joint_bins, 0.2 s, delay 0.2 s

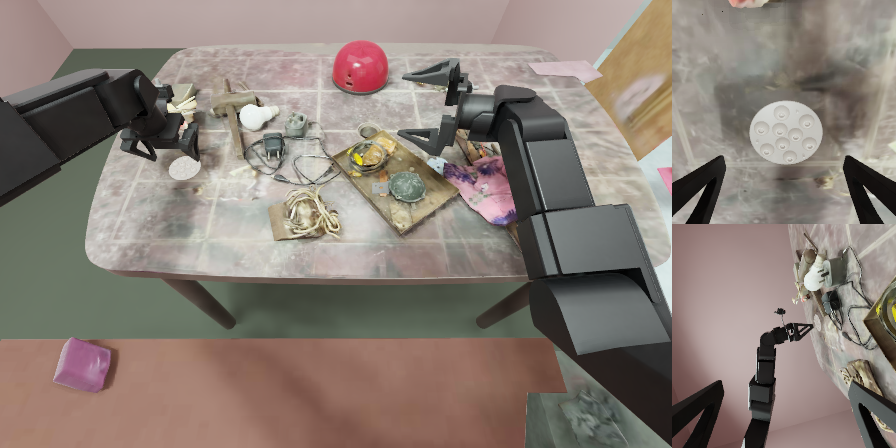R joints -32 12 9 -72 -102 -27 69, 658 -95 176, 29 95 -14, -25 -7 -97, 97. L joints 59 -39 -74 51 78 11 -68, 661 377 45, 6 0 -100, 0 -100 0, 91. Torso joints 59. Base. Camera 219 26 531, 49 0 -87, 1 -100 0

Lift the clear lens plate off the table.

128 128 128 129 128 128 128 250 128 129 128 127 128 128 128 236 128 128 128 128
